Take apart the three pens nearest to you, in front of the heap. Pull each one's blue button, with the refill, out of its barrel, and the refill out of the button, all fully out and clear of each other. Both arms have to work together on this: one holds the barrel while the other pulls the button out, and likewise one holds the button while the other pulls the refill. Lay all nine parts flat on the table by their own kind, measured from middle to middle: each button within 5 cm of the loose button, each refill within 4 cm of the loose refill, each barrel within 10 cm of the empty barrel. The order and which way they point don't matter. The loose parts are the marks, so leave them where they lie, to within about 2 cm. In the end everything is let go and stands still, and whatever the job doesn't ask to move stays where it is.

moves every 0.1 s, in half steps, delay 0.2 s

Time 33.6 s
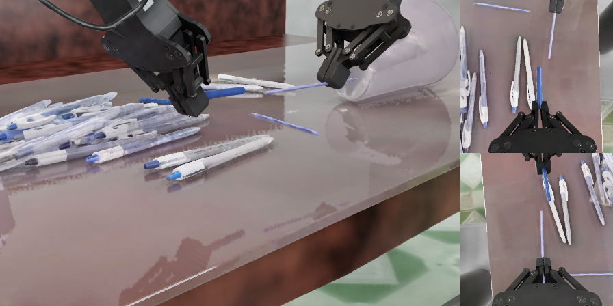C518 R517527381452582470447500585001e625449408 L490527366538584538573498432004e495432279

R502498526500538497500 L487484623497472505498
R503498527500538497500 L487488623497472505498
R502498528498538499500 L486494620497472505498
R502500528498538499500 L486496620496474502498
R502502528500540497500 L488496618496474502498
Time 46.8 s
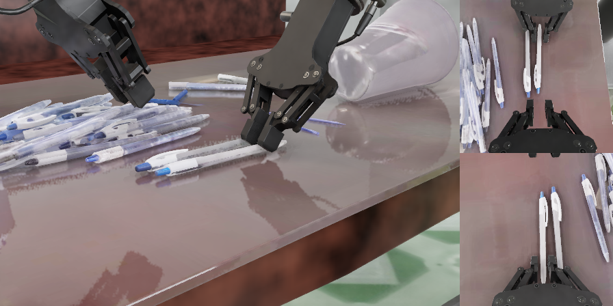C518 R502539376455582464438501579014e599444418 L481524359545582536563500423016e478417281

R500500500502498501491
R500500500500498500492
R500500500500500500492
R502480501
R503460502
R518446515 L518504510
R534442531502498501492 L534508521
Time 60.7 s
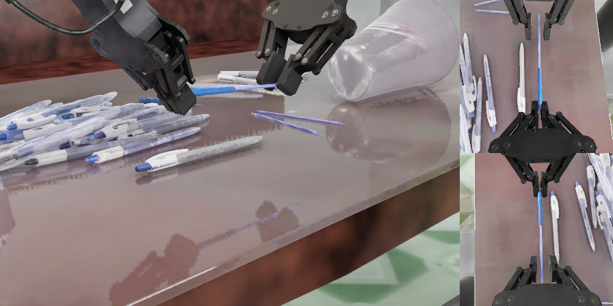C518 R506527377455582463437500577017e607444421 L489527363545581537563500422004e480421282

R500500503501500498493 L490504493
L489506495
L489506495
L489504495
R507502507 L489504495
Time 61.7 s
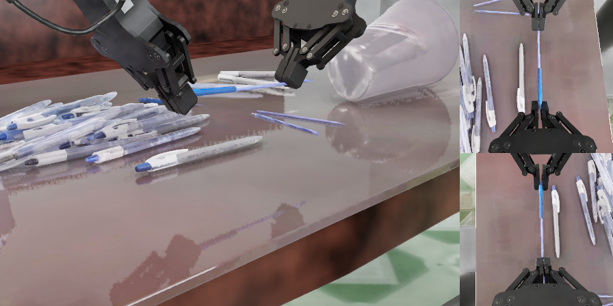C518 R510527381456582464436500577001e610443423 L490527363545581537563500422004e480421282

R517498514 L489506495
R505498503 L489506495
L489504495
L489504495
L489506495
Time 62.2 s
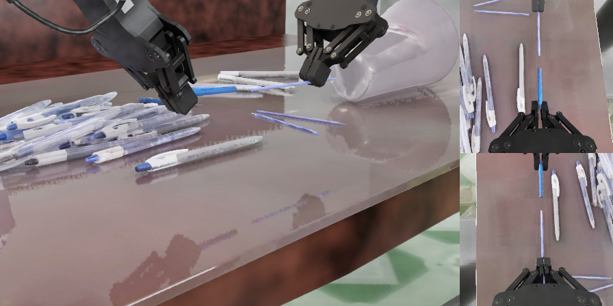C518 R514527384456582464436500577001e615443425 L490527363545581537563500422004e480421282

L489506495
L489504495
L487504494
L487506494
L489506495
L489504495
L489504495
L489504495
R498500503500510500499 L486502517498488503498
R495500507500520500499 L481498541495480504498
R496502509500530497499 L482492568492472504498
R495502511500536497499 L479488585491464506498
R493500510498538499499 L480488598493462507498
R493498507498538499499 L480490601494462505498
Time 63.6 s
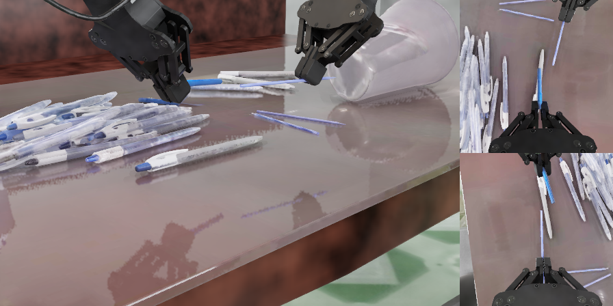C518 R513527387450583474453500588002e619445419 L487526375536584540578497437004e481425286

R493498510500540497499 L478494607494464505498
R493498507500540497499 L476496610493464507498
R493500507500538497499 L475498612493462507498
R494500508498538499499 L475500612494462505498
R494500508498538499499 L475502609492464504498
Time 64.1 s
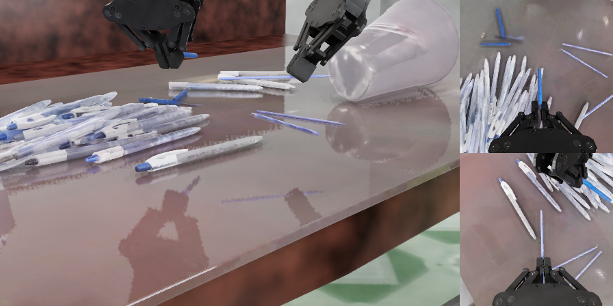C518 R511527390446584493488500599002e623450405 L484525403518588544594497467004e487436301

R494500508498538496499 L475504609492464504498
R494502508498540496499 L477516592492470504498e545526603
R496504509498540496499 L483528569493474503498
R499504502497522498499e491500464 L488524531494484501498e523506548
Re498500503 L490512503496494502498e504500515
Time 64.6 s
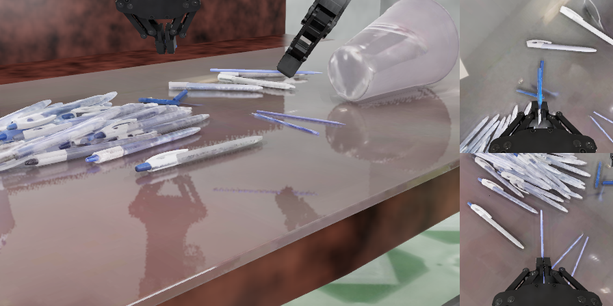C518 R509527393448585512523500597002e622452390 L480527429503590543600499494004e495444323

Re501500520 L487508491e497498500
Re499500522 L491506489e498500499
R497502505503516500499 L489530492
R497502508503516500499e491500489 L487530494e505500513
R499502494e495500511 L491518491494496501498e504500508
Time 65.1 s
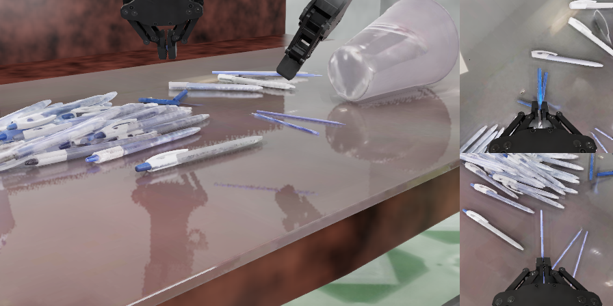C518 R509527394449585516531500595002e621452389 L479529431502590543600499496004e498445328

Re498500523 L492504494e500500503
Re497500522 L491504491e498500499
Re497500522 L490506490e498500499
R495502507501514498499 L489530495496496502498
R495502507501514498499e487500491 L489528495e505500513
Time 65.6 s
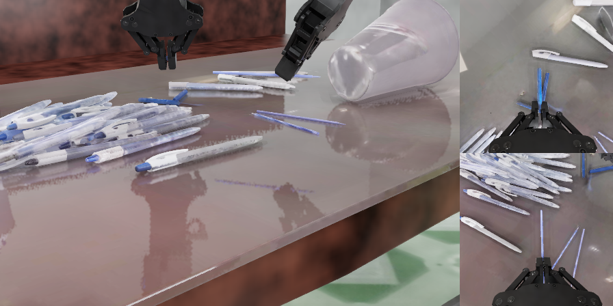C518 R509528393450585516534502594002e620452390 L480531431502591542600499498004e499445330

R498502496e491500509 L491516491e502500504
Re497500522 L489504492e498500499
Re496500524 L490506493e498500499
R495506507503516500499 L491518491
R495506507503516500499e483500493 L491516491e500500503
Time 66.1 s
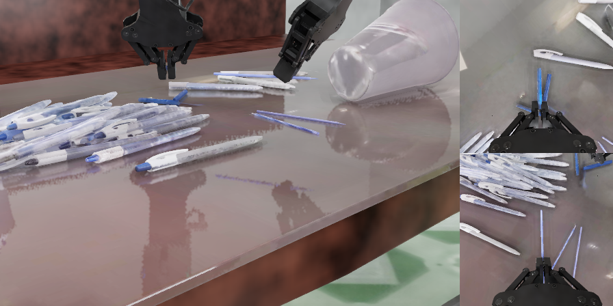C518 R509528394452585519540502592002e618452391 L479534431502591541600499499004e499445332

R499504494e490500510 L492510490e500500500
Re494498523 L490506493e498500499
R495508507501514498499 L491518491
R494526508501522498499 L491520491
R496522499498512499499e479500495 L492514490e500500503
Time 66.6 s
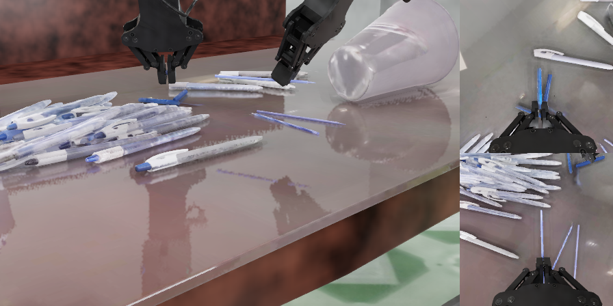C518 R508530396455585526550500587001e615452392 L479536432502591542600499499004e500445333

R505532503501510496499 L490510493
R498532506503508500499 L490508493
R498530499 L490506490
R499520502 L490506490
R497510500e489498519 L491506491
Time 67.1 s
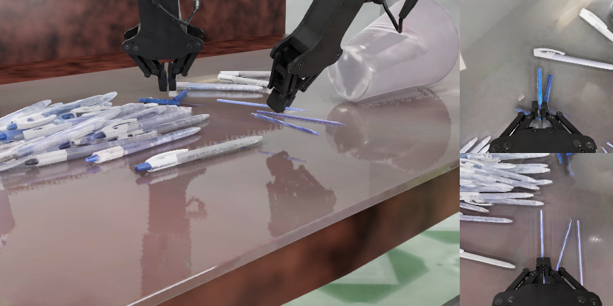C518 R508537396458586529559501581001e610452390 L479537431502591541600498499004e500445333

R497502500e492498519 L491506491
R498500503 L490506490
R499500502 L491506491
L491506491
L491506491
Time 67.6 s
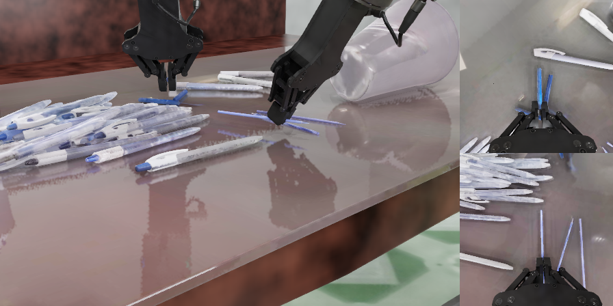C518 R508539396458586529558501581001e609452392 L479537431502591541600499499004e500445333

L491506491
L491506491
L493504493
L493502495
L495502497
L495502497
L498502496
hold
L498500496
L497500498
L498502496
L498502496
L498502496
L498502496
R500500500500500500514 L498502496499500502514
R500500500500500500509 L498502496499500502509
